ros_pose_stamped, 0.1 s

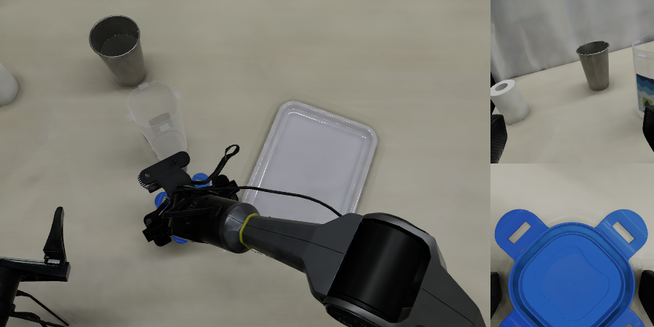R 245 94 16, 27 15 -95, 51 -86 1, 99. L 181 295 209, 98 0 -21, -4 -98 -19, 99. Camera 46 -7 782, 35 1 -94, 3 -100 0
right_pose: {position: {x: 0.2453, y: 0.0936, z: 0.0164}, orientation: {x: -0.951, y: -0.264, z: -0.153, w: 0.036}}
right_gripper: {position: 0.0994}
left_pose: {position: {x: 0.1815, y: 0.2952, z: 0.2094}, orientation: {x: -0.775, y: 0.078, z: -0.624, w: 0.062}}
left_gripper: {position: 0.0994}

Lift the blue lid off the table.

right_pose: {position: {x: 0.2482, y: 0.0944, z: 0.0147}, orientation: {x: -0.950, y: -0.264, z: -0.161, w: 0.034}}
left_pose: {position: {x: 0.1815, y: 0.2952, z: 0.2095}, orientation: {x: -0.775, y: 0.078, z: -0.624, w: 0.062}}
